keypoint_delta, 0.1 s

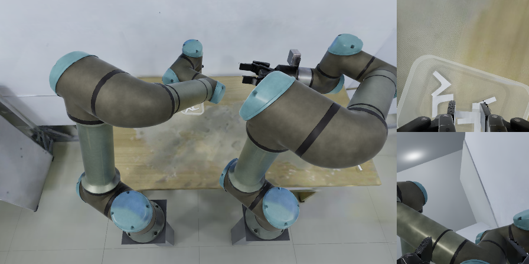R 135 592 541, -99 -10 6, 2 37 93, 87. L -33 937 708, -4 100 6, -27 -7 96, 32. Camera 994, 0 88 48, 100 0 0

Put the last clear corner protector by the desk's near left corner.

R500500500500498496500502505 L500484501510502471493498531
